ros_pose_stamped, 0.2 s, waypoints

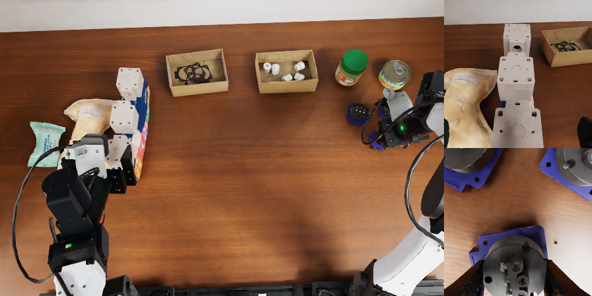R 373 -380 35, 20 5 -98, 16 -99 -1, 41. L 303 275 183, 91 -5 -42, -5 -100 0, 89. Camera 19 37 900, 36 0 -93, -3 -100 -1
right_pose: {position: {x: 0.3728, y: -0.3798, z: 0.0353}, orientation: {x: -0.991, y: -0.079, z: -0.103, w: 0.015}}
right_gripper: {position: 0.0413}
left_pose: {position: {x: 0.3033, y: 0.2746, z: 0.1830}, orientation: {x: 0.843, y: -0.020, z: 0.538, w: 0.015}}
left_gripper: {position: 0.0885}

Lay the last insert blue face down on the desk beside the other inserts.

right_pose: {position: {x: 0.3759, y: -0.3811, z: 0.0295}, orientation: {x: -0.991, y: -0.080, z: -0.109, w: 0.017}}
right_gripper: {position: 0.0296}
left_pose: {position: {x: 0.3034, y: 0.2746, z: 0.1830}, orientation: {x: 0.843, y: -0.020, z: 0.538, w: 0.016}}
left_gripper: {position: 0.0894}
